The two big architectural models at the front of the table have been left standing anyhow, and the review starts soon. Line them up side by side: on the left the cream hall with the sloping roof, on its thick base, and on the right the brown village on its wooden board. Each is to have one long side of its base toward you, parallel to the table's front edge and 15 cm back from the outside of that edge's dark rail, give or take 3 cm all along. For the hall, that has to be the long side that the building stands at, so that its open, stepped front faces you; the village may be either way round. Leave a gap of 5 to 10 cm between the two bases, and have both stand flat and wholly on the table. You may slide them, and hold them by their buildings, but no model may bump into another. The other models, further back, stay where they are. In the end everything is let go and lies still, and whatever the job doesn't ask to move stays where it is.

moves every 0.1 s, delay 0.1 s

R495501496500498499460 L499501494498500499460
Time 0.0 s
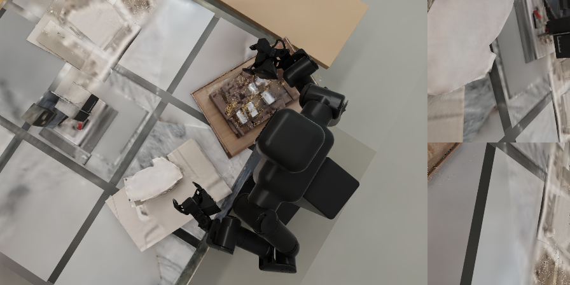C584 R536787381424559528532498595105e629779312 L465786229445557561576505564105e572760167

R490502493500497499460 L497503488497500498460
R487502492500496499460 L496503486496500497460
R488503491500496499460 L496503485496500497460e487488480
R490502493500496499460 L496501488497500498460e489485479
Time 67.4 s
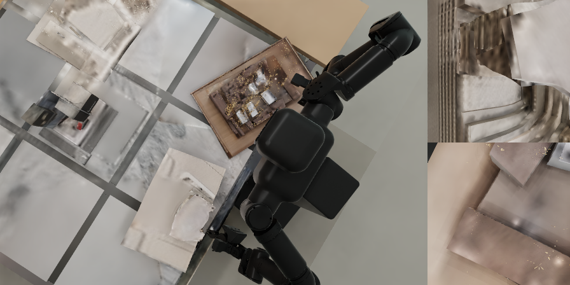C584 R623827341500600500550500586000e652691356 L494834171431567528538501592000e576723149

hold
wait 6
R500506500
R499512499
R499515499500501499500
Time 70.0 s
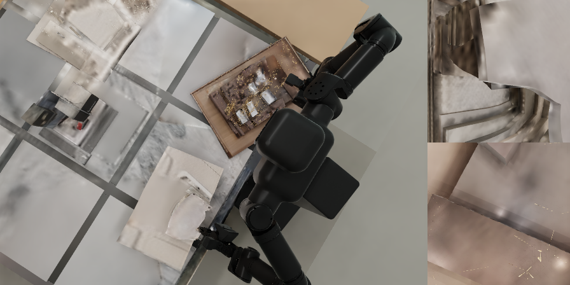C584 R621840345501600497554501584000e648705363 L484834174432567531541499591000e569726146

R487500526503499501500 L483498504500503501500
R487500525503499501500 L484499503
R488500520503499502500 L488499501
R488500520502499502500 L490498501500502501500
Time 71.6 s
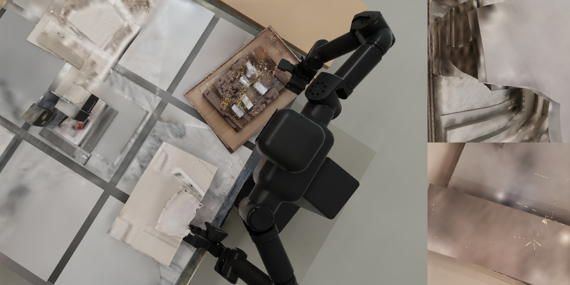C584 R612840365502600498551501586000e645707366 L472834177435566537549500587000e560729143

R484499523 L494499500500501501500
R486498520502500502500 L495499500
R486498519503499502500 L497497499
R485499519502499502500 L499496498
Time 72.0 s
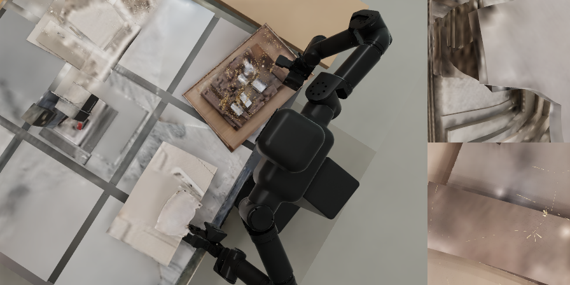C584 R609840370502600498550501587000e644708367 L471834177435566537550500587000e560729143

R483499522502499502500 L500496496500500500500
R482498524503499502500 L502497496
R482498523503499502500 L503498495
R482498522502500502500 L503498496499500499500
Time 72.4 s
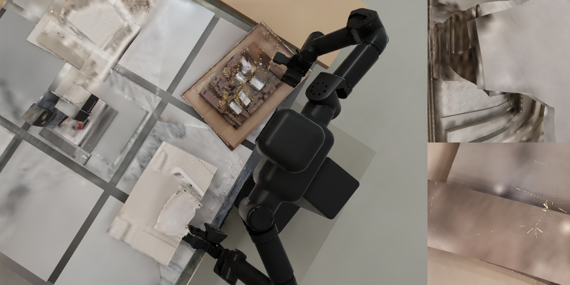C584 R607841375502600498549501587000e642710368 L471833176435566538550500587000e560728143

R482498522502500502500 L502497495
R484497519503499502500 L502498497
R484497518503499502500 L503496494
R483498518 L504493492499500498500
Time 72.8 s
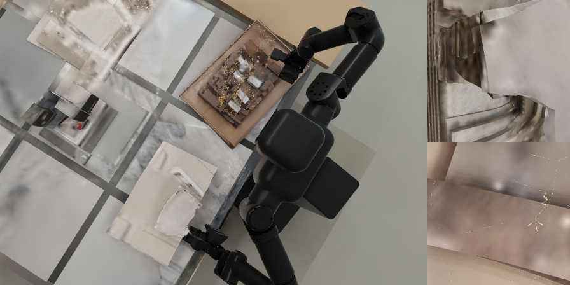C584 R604841380502600498548500587000e640711369 L473832175436567537550500587000e560726142

R481498521502499503500 L504492490
R480497522502499503500 L504492491498501498500
R481497521502499502500 L505492490
R481497520 L505492490499500498500
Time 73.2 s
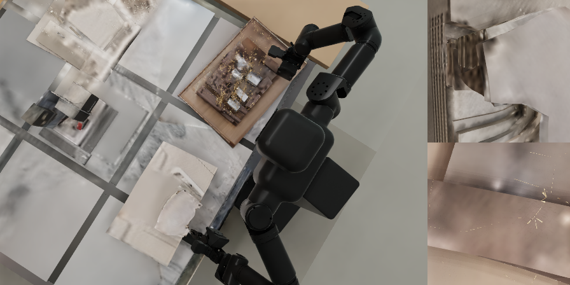C584 R601841384502600498548501588000e638713371 L474829172438569536550500586000e561722142

R481497519502500502500 L504493490
R484497515502500503500 L502495493499500499500
R484497514502499503500 L502495494498500499500
R485497514 L502493493498500498500
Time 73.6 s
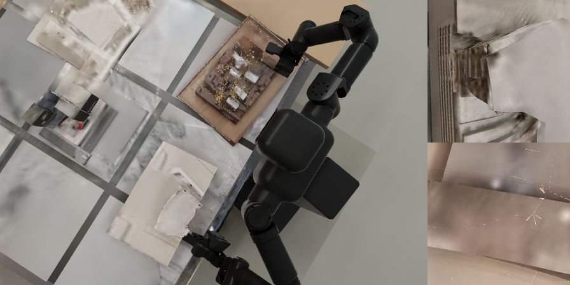C584 R598841388502600498547501588000e636715372 L476826169439571536550500586000e561718142

R483497515502500502500 L502493492
R483497514502500502500 L502493492499500498500e504493501
R484497513502499502500 L502494493
R485497512502499503500 L500494494499499499500
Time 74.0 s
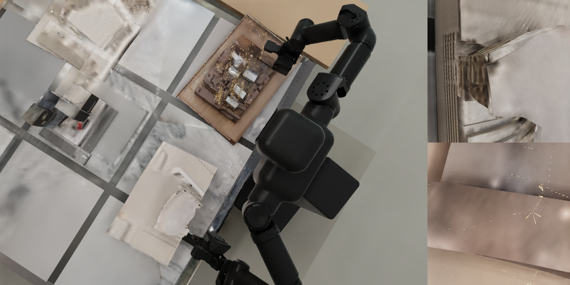C584 R596841391502600498547500588000e635716373 L477824166441573535550499586000e562715142

R485497512502500503500 L501496494
R486497511 L501496494499500499500
R486497511 L502496495
R486497511 L501496495499500499500
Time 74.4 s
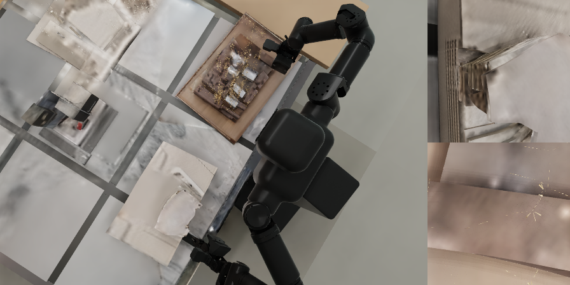C584 R595841393502600499547500588000e634716373 L477822165442574534550499587000e562713142

R487497510 L501496495
R487496510 L501497496
R487496509 L501498497499500499500
R487497510 L501497497
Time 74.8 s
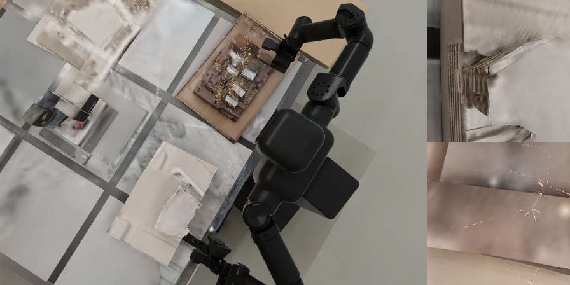C584 R594841394502600499547500588000e633717374 L478821163443575533550499587000e563711142

R486497511502499502500 L500496496
R486497511 L501497496499500499500
R486497510 L501497495
R486497510 L501497496
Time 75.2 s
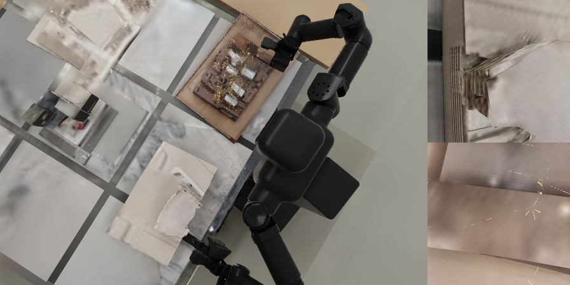C584 R592841396502600499546500589000e632718374 L478820162444576533550500586000e562709142

R487496509 L501498497
R487496508 L500499498
R488497508
R489497507
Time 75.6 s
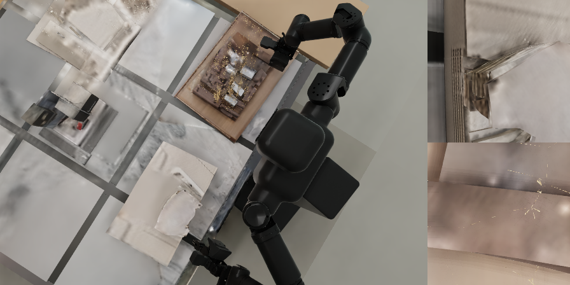C584 R592841397502600499546500589000e631718374 L478819162444576533550500587000e563709142

R489497507
R489496506
R489496506
R491497504
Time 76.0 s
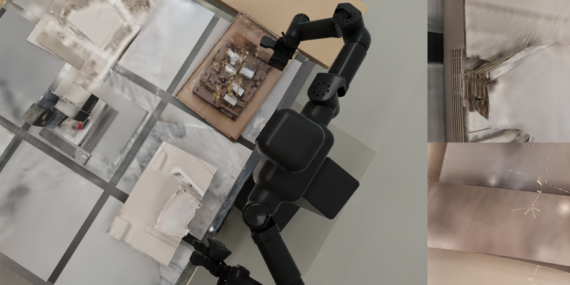C584 R591841398501600500546500589000e631718375 L478819161444576533550500587000e563709142

R495499502
R497500501
R498500500
R498500500
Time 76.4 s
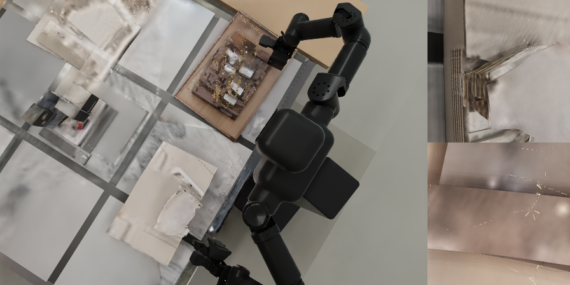C584 R589840398501600500546500589000e631718375 L478819161444576533550500587000e563709142

R498500500
R498500500
R498500500
R498500500
R498500500
R498500500
R498500500
R501496501500496501500
R503492501500494501500
R504486505500490500500
R505483509500486499500
R501483515500484499500
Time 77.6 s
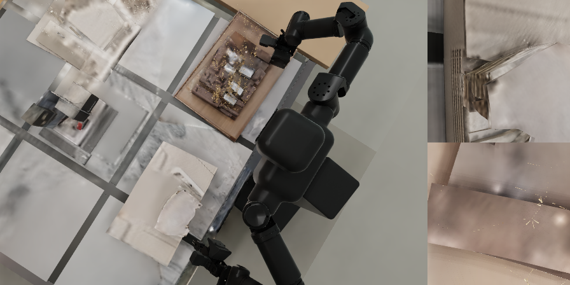C584 R590837400500600500534500594000e632716374 L478819161444576533550500587000e563709142

R497485518500482500500
R494492519499481499500
R491496519499481498500
R488499521500482499500
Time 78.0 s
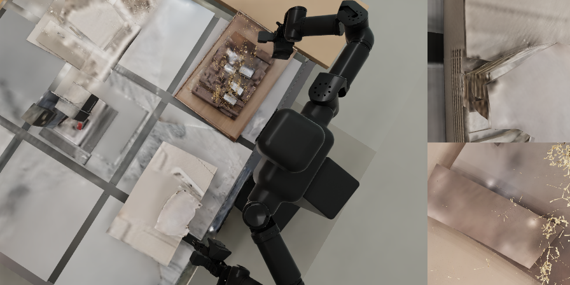C584 R586831408499600500507500600000e632716374 L478819161444576533550500587000e563709142

R488500521500482499500
R489501522500482498500
R489502521500482499500
R490503521500482499500
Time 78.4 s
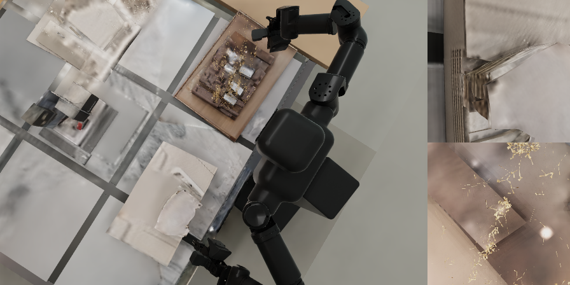C584 R578830418498600500478500598000e626719376 L478819161444576533550500587000e563709142

R491504520500482498500
R488505519500482498500
R487505518500482498500
R487505517500483498500
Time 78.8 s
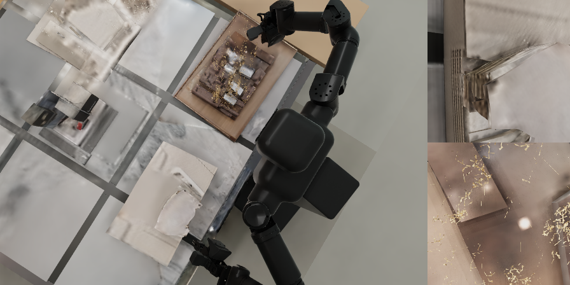C584 R571830426498600500451499587000e620723378 L478819161444576533550500587000e563709142

R488506516500484498500
R495505511500490498500e488512500
R497505510500492499500e490512499
R497506508500491499500
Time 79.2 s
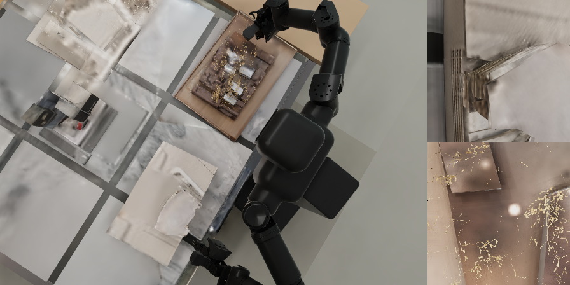C584 R564831432499600500433499575000e612727379 L478819161444576533550500587000e563709142

R497506508500492498500
R498504507500494498500
R499503507500495499500
R501503505500496499500
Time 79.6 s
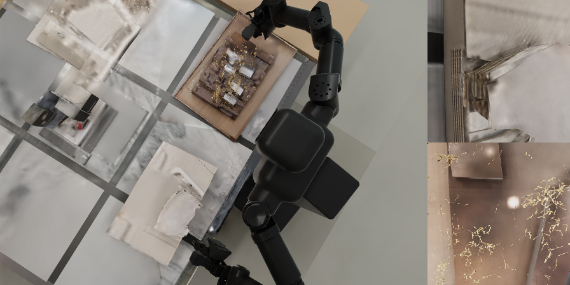C584 R560832434499600500425499566000e607731379 L478819161444576533550500587000e563709142

R503503504500497498500
R502503504500497498500
R501504504500497499500
R503504503
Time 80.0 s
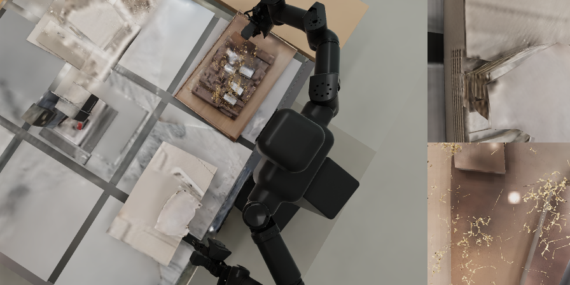C584 R558832436499600499421499561000e603732379 L478819161444576533550500587000e563709142

R505503503500499498500
R504503503500498498500
R504503502
R506503501
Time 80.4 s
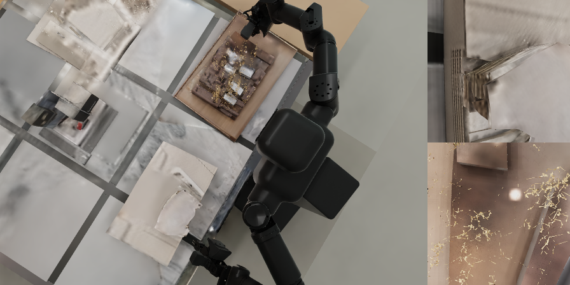C584 R557832437499600499419499558000e600733379 L478819161444576533550500587000e563709142

R507503500
R507503500
R506502500
R504502500
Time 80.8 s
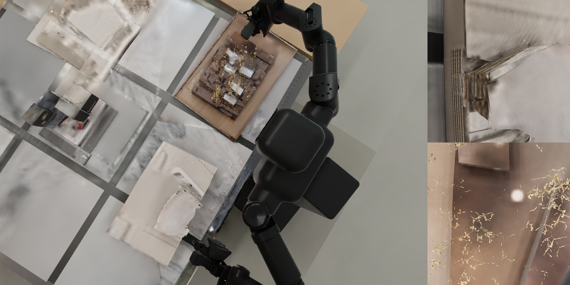C584 R558832437500600500419500558000e600734379 L478819161444576533550500587000e563709142

R502502499
hold
hold
hold
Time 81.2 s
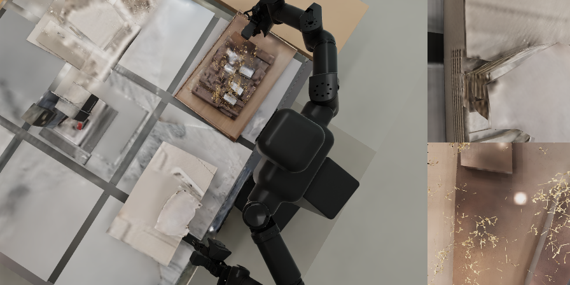C584 R559833437500600500419500559000e600734379 L478819161444576533550500587000e563709142

hold
R499507499
R498514499
R498519498
R499520498
R498514496
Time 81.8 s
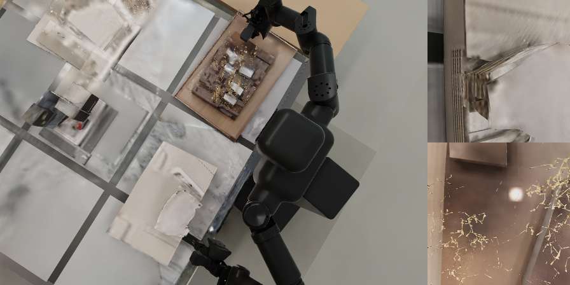C584 R558838437500600499419500558000e596737378 L478819161444576533550500587000e563709142

R497509494
R494504492
R492502489
R490500487500499501500
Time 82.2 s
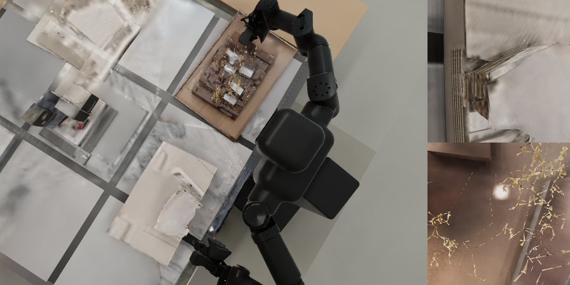C584 R556842434501600500419501559000e595739377 L478819161444576533550500587000e563709142

R487499484
R478499475499497501500
R471500469498495501500
R466499464498495502500
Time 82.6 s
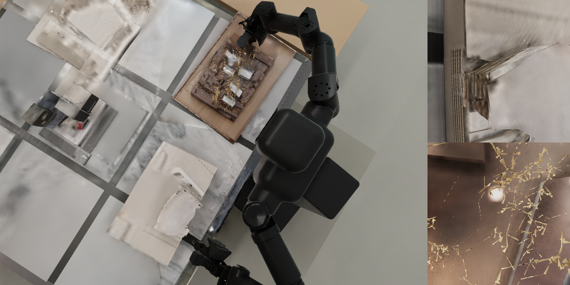C584 R554842429502600502419501559000e599736378 L478819161444576533550500587000e563709142

R466499464498496502500
R475498473499496502500
R476498474499496502500e501504499
R476498474499497502500e500505498
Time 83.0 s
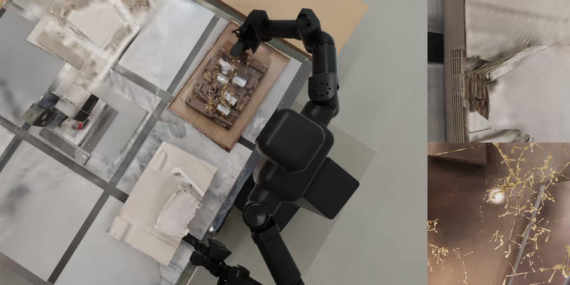C584 R545842419502600501417501556000e600736378 L478819161444576533550500587000e563709142

R475499473498497502500
R477500474498497502500
R480499478498497502500
R483499482498497502500
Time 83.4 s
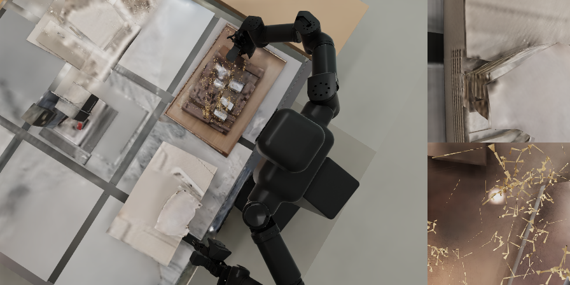C584 R539842412502600501417501555000e600737378 L478819161444576533550500587000e563709142

R484499484498498502500
R486499486
R487498488
R488498488499498501500
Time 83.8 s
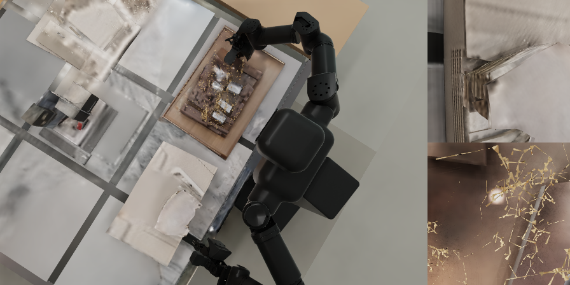C584 R537842409501600501416501555000e599737378 L478819161444576533550500587000e563709142

R488499488499497501500
R487499487498497502500
R487499486498498502500
R488498488498498502500
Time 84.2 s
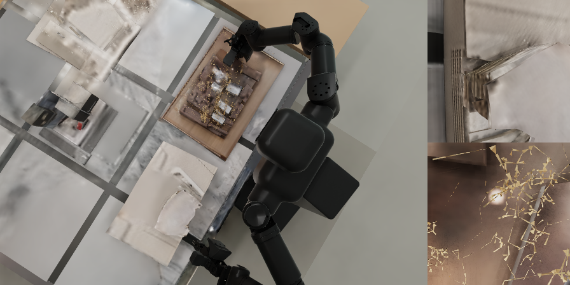C584 R536842408502600501416501554000e599737378 L478819161444576533550500587000e563709142

R489498489498498502500
R490498490
R490499491
R490499492
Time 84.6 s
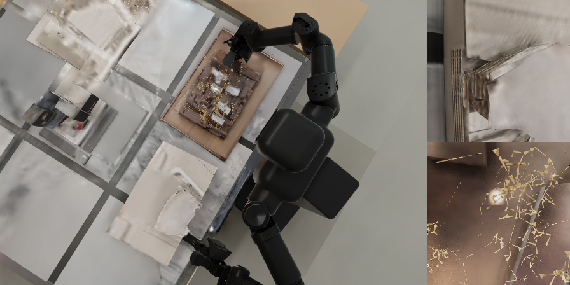C584 R535842407501600501416501554000e599738378 L478819161444576533550500587000e563709142

R491499493
R491498493
R492498493
R492498493
R492498493
R492498493
R492498493
R492498493
R492498493
R492498493
R492498493
R495496497
R497493501
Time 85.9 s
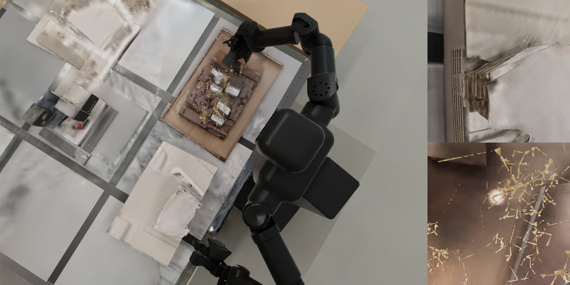C584 R535842406501600501416501554000e599737378 L478819161444576533550500587000e563709142

R499482503499498501500
R501471504
R498463494500498502500
R495461484499498503500
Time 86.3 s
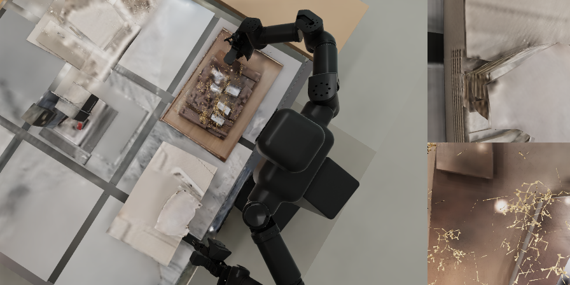C584 R536835406501600499415502552000e602734379 L478819161444576533550500587000e563709142

R490470473498498503500
R489479469498498503500
R490484466497498503500
R491485467497499503500
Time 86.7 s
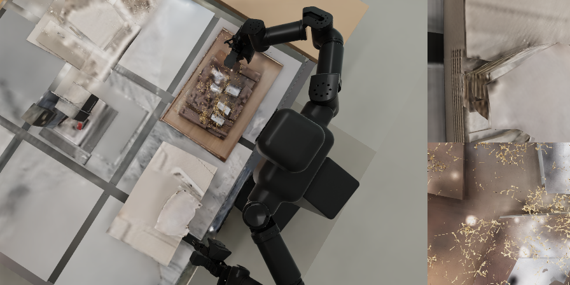C584 R533825395498600496413501550000e607729380 L478819161444576533550500587000e563709142

R490487467498499503500
R490488466498499503500
R493492477498499502500e503504498
R493492477498499502500e503506498
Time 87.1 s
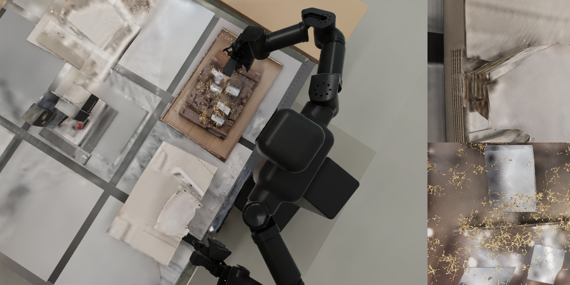C584 R530821382496600492413500549000e609729380 L478819161444576533550500587000e563709142

R492492470497499502500
R490491462496498503500
R493493475498499502500
R494495475498499502500
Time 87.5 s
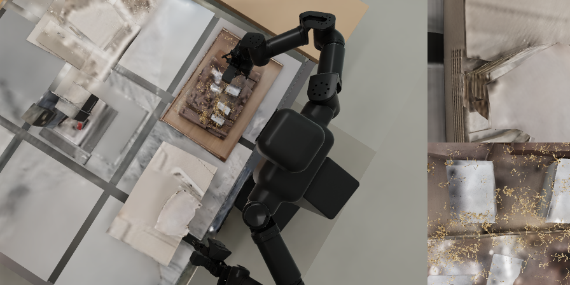C584 R528818370493599488412500548000e609731379 L478819161444576533550500587000e563709142

R493495470497499503500
R491494463497498503500
R494495475498498502500
R494497474498498502500
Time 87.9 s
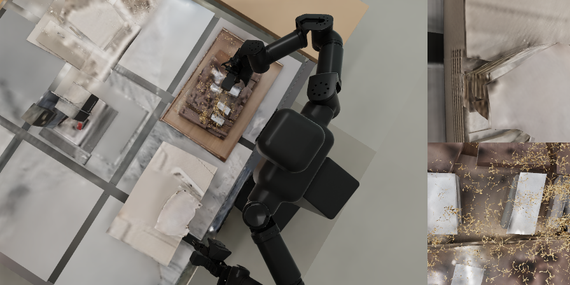C584 R526816359491598485412499547000e607732379 L478819161444576533550500587000e563709142

R493499470497499503500
R492499461496497503500
R495499475498498502500
R495500474498498503500
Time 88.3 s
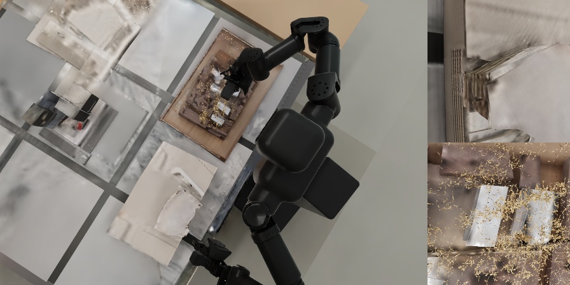C584 R524816347488597481411498545000e605735378 L478819161444576533550500587000e563709142

R494501469497498503500
R494501461496497503500e492519493
R495500475497498502500e495515494
R496501473497499502500
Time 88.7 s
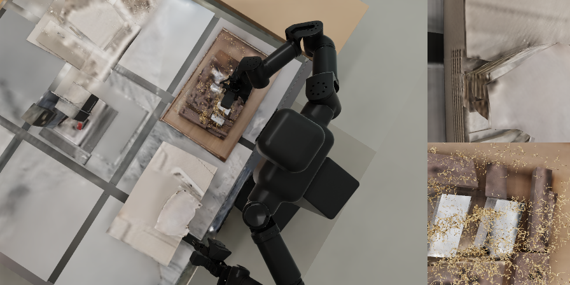C584 R522817335486596477410497543000e602740377 L478819161444576533550500587000e563709142

R494501469497499503500
R494500461496497503500
R496500474498498502500
R496500474498498502500
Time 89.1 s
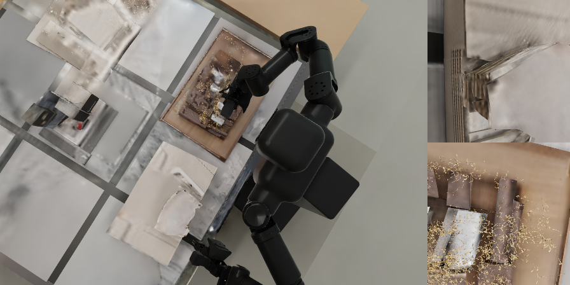C584 R520817323483595473409496541000e598746374 L478819161444576533550500587000e563709142

R495501469497498503500
R494502461496498503500
R497502474497499502500
R496501473497498502500
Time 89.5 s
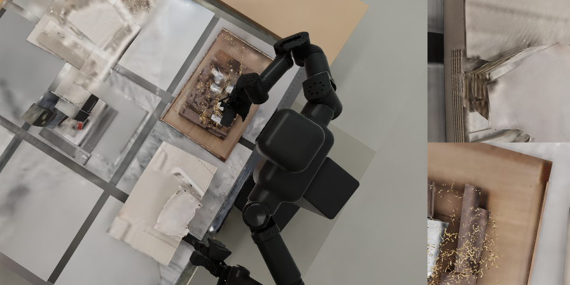C584 R518818311481593469408494540000e594751371 L478819161444576533550500587000e563709142

R494502469498498502500
R494502462497497503500
R497502474497498502500e494515488
R496504475497499502500e494516487
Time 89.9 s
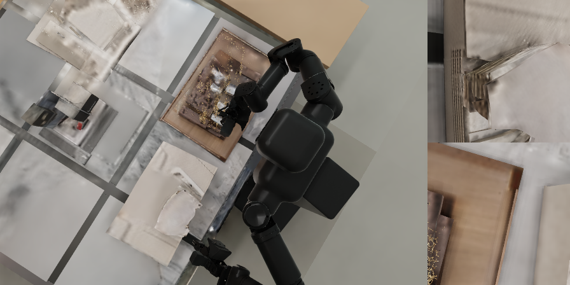C584 R516819299479591465407492537000e589757367 L478819161444576533550500587000e563709142

R493507470497499503500
R492508464497498503500
R496507476
R494508478498499501500
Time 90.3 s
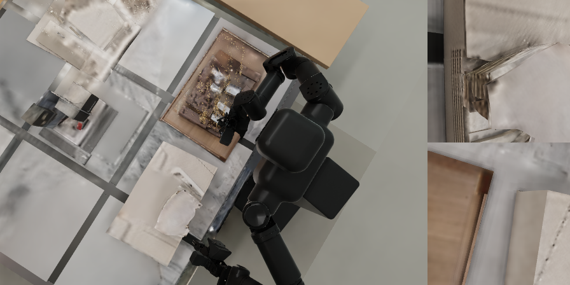C584 R513821287476589461407490535000e586763361 L478819161444576533550500587000e563709142

R490512474498499502500
R491513466497499502500
R495509477
R494508481498499501500
